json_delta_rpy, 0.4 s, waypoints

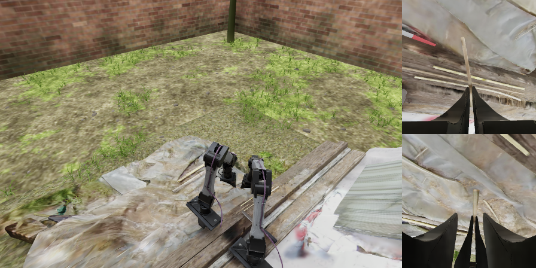R 327 159 110, -3 9 -100, -87 -49 -2, 31. L 291 209 89, 7 -13 -99, 87 49 0, 3. Camera -523 -376 1310, 52 59 -62, 75 -66 0

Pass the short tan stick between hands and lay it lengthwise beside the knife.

{"right": {"position": {"x": -7.0, "y": 2.8, "z": -28.4}, "rotation": {"roll": -0.4, "pitch": 0.6, "yaw": -0.2}}, "left": {"position": {"x": 1.0, "y": 0.3, "z": 2.4}, "rotation": {"roll": 0.0, "pitch": 0.0, "yaw": 0.2}, "grip": 0.00}}
